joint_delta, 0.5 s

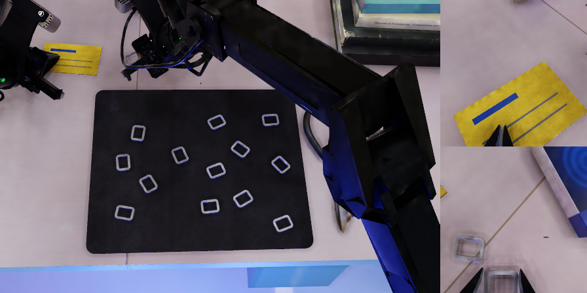R joints 31 144 123 -34 -3 -7, 521 34 20, 42 35 -84, 63 -78 -1, 24. L joints -4 122 71 9 26 26, 515 193 12, 60 -49 -63, -64 -77 -1, 0. Camera 4 -7 703, 46 -7 -89, -4 -100 5

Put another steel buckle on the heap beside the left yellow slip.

R496540555495509512476 L500503498486490496500
